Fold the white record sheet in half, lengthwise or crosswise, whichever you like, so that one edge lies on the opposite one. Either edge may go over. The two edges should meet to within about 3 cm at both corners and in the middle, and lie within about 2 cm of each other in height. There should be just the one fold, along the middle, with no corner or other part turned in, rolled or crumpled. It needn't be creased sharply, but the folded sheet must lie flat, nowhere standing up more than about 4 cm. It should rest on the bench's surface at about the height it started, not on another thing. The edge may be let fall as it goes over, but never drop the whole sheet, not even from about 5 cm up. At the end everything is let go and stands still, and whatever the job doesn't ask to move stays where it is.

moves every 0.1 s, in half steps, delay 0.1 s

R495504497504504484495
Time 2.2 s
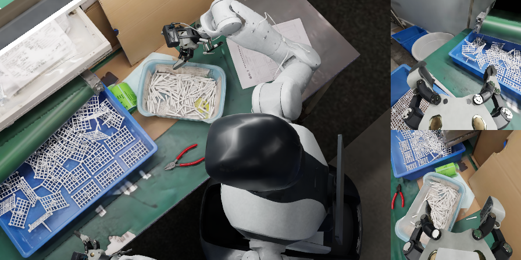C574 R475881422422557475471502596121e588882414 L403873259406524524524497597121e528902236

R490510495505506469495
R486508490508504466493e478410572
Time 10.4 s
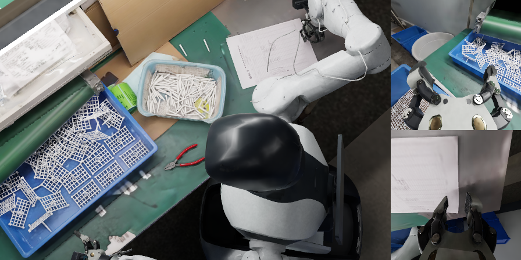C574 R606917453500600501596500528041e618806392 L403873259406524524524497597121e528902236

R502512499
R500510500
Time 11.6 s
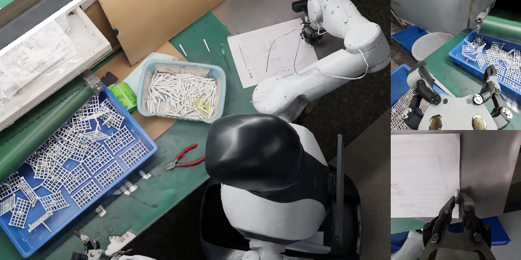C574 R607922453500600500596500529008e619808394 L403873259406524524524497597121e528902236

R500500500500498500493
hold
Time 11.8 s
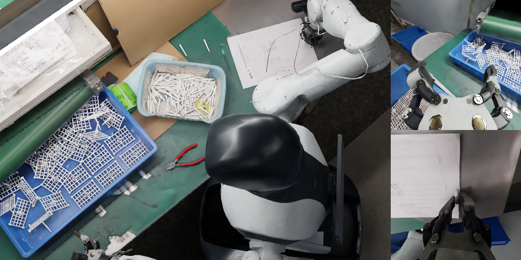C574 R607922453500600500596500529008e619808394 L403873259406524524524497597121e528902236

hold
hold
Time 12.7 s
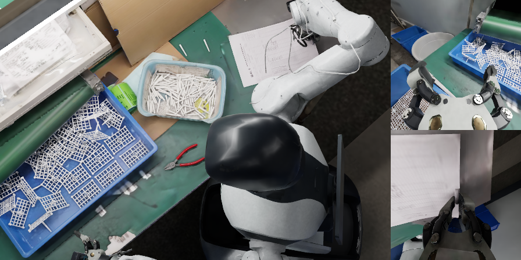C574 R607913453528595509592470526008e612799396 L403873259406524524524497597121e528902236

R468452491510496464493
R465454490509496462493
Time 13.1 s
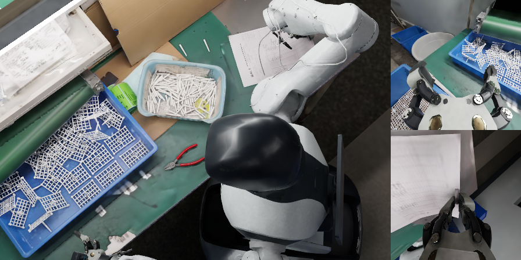C574 R601903451554583516580444522008e602793402 L403873259406524524524497597121e528902236

R447460485510496464493
R443462484509496462493e255430541
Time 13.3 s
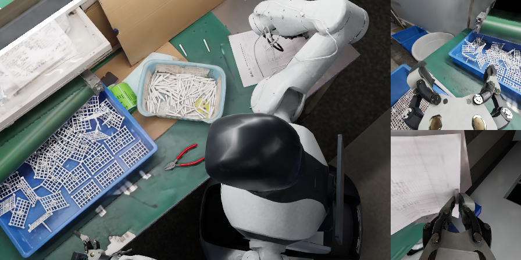C574 R596899450563575519573434520008e592789406 L403873259406524524524497597121e528902236

R447458485509496455493e209448513
R442460480509496455493e224486488
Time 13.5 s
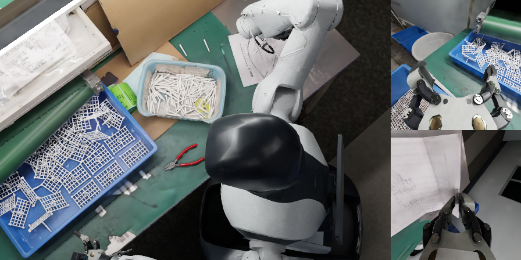C574 R591896448570568521566427518008e571783409 L403873259406524524524497597121e528902236

R459472488507494467493e312506480
R455480491504494478493
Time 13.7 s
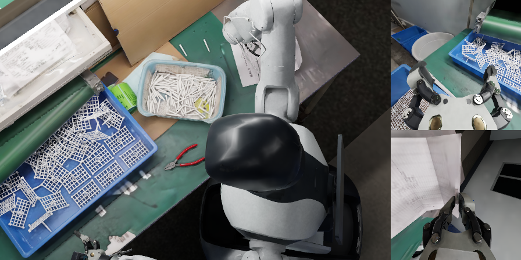C574 R585892446578558523556419515008e549781408 L403873259406524524524497597121e528902236

R443480484503498482494
R448486489503498489493e409514461
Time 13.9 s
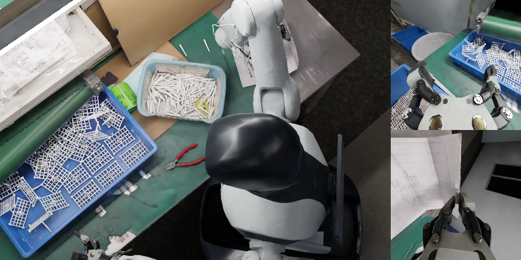C574 R581890444582552524550415515008e538783406 L403873259406524524524497597121e528902236

R448490489502498493493e423512459
R438490483502498493493
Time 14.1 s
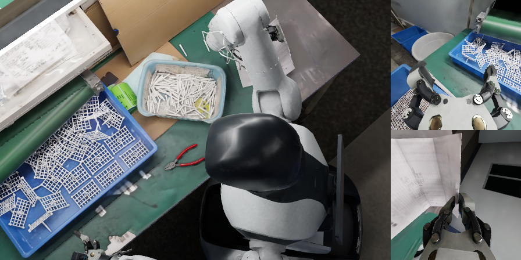C574 R575889443583549524547413514008e529784402 L403873259406524524524497597121e528902236

R446496487
R445506485498498507494e461504462
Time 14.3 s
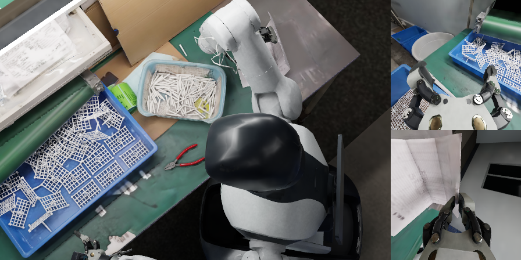C574 R569888441584548525545412514008e524785398 L403873259406524524524497597121e528902236

R437512479496500516493e466496452
R448506489497500511494
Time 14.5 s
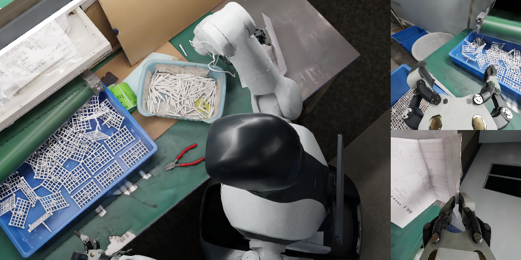C574 R564889439582551525549414515008e521785395 L403873259406524524524497597121e528902236

R450516486494500521494
R442528482490500535494e511480476
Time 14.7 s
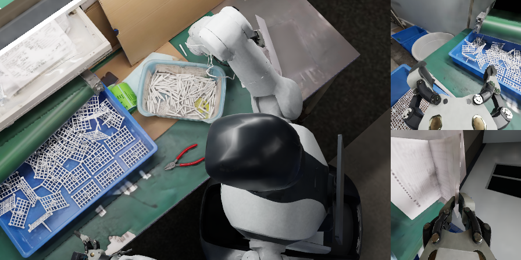C574 R558890438579556524554417516008e520784392 L403873259406524524524497597121e528902236

R440536483489500539494e514480477
R452534485490500536494
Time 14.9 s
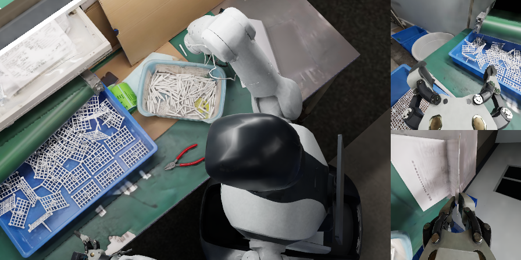C574 R552894436571567521564426520008e522782390 L403873259406524524524497597121e528902236

R458540486488500537494
R464544486488502537494e543486525
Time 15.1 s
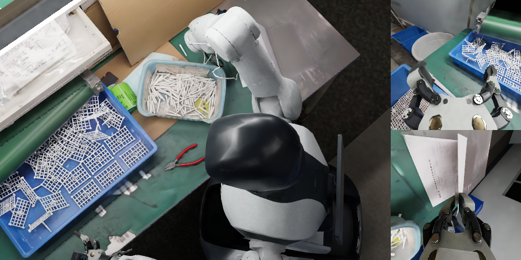C574 R547898435561577519573436523008e525780391 L403873259406524524524497597121e528902236

R471546486488502537494e545490530
R478542488490502535494
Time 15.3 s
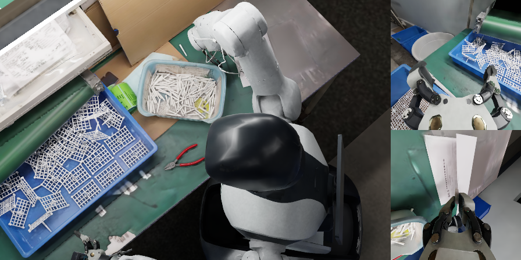C574 R543903434550585516581448526008e530779393 L403873259406524524524497597121e528902236

R487526491492502523494
R491522492492502521494
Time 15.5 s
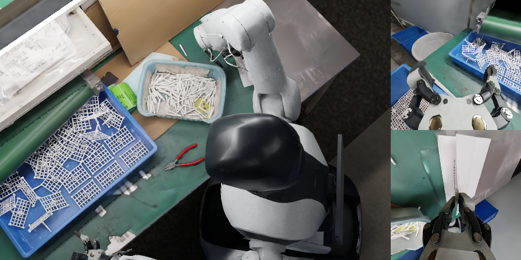C574 R541907433540591513587458527008e534778396 L403873259406524524524497597121e528902236

R492524494492500523494
R496522493494502521494
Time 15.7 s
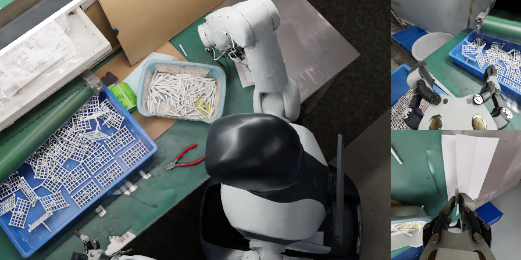C574 R540909433532594511590466528008e537778398 L403873259406524524524497597121e528902236

R496514495496502514494
R497512497495502512494
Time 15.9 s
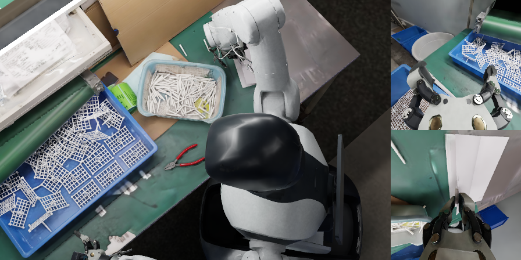C574 R539911433526596509592473528008e540778400 L403873259406524524524497597121e528902236

R497512497495500512494
R499512496495500512494
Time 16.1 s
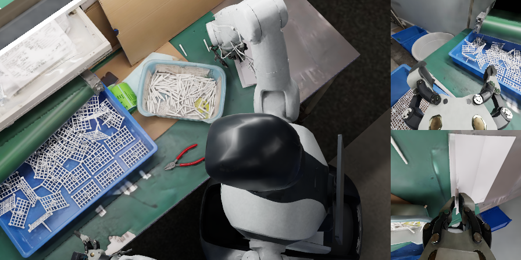C574 R539912433522597507593477528008e542778401 L403873259406524524524497597121e528902236

R499512496495500512494
R499514496495502510494
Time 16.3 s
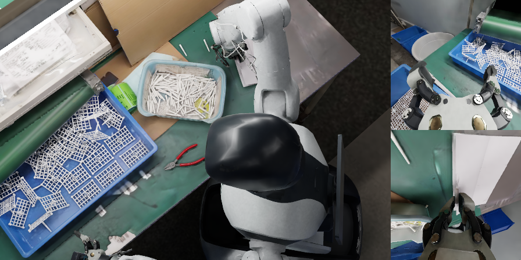C574 R538913433517598506594482529008e544778403 L403873259406524524524497597121e528902236

R501514496497502509494
R503510495498500507494
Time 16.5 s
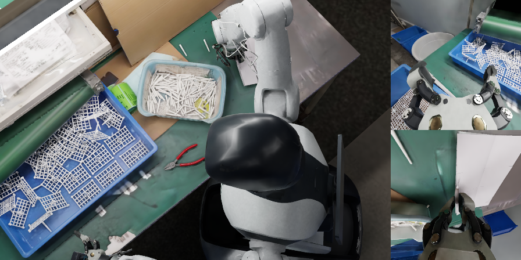C574 R537914433514599505595486529008e545779404 L403873259406524524524497597121e528902236

R505504494
R505502496
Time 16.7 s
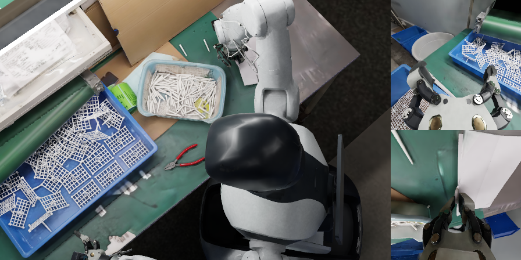C574 R537915433511599504595488529007e546779404 L403873259406524524524497597121e528902236

R505502496
R505502496
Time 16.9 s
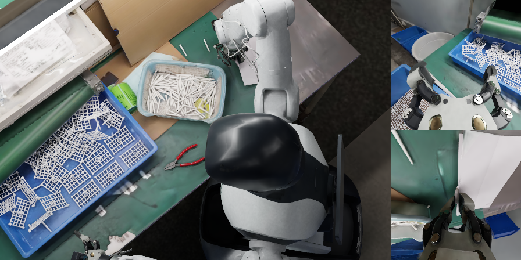C574 R537915433511599505595488529007e546779404 L403873259406524524524497597121e528902236

R505502494
R505502494
R503502495
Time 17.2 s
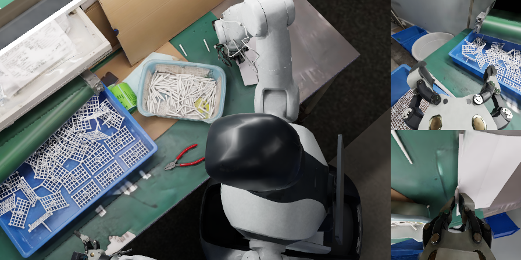C574 R538915433511599504595488529007e546779404 L403873259406524524524497597121e528902236

R501502498
R501502498
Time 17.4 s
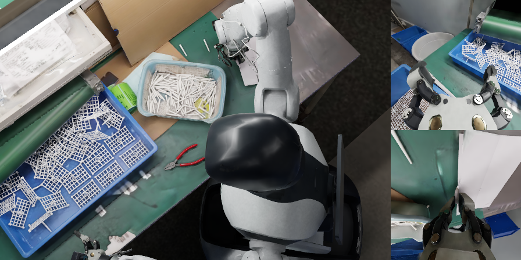C574 R538915432511599504595488529007e546779404 L403873259406524524524497597121e528902236

R501502498
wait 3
R501500498500502500516
R501500498500502500516
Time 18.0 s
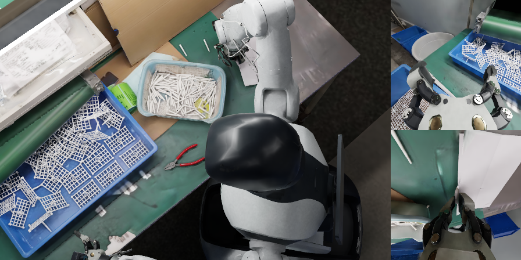C574 R538915432511599504595488529009e546779405 L403873259406524524524497597121e528902236

R499500498500500500511
hold
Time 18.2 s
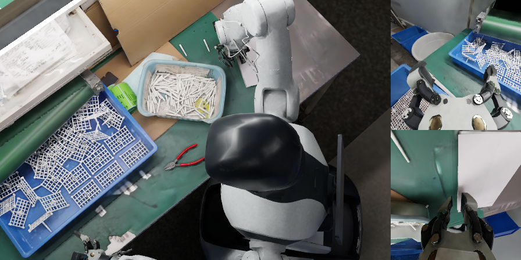C574 R538915432512599504595488529020e547779405 L403873259406524524524497597121e528902236

hold
hold
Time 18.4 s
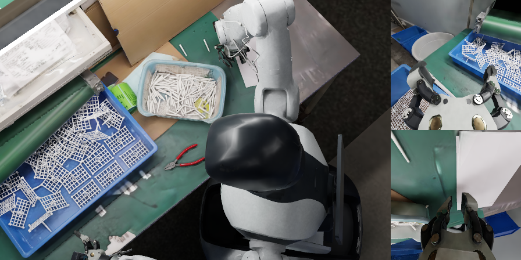C574 R538915432512599504595488529021e547779405 L403873259406524524524497597121e528902236

hold
R499474502498500507500
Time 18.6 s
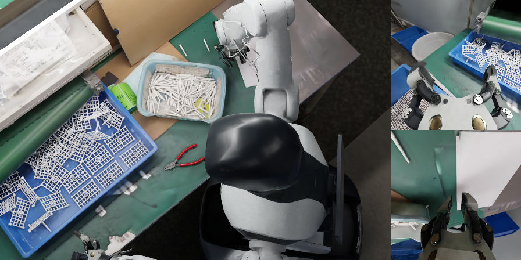C574 R538915432512599504595488529021e547779404 L403873259406524524524497597121e528902236

R503450503496500514500
R515420514498500513515
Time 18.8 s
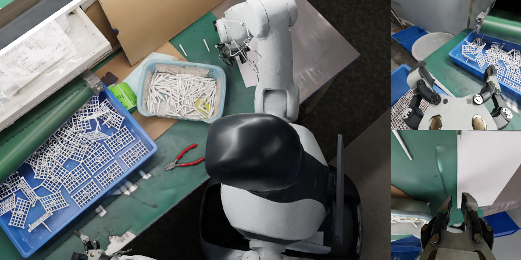C574 R538912432509600502595491530021e549777402 L403873259406524524524497597121e528902236

R525402522499502511515
R528394529501502510523
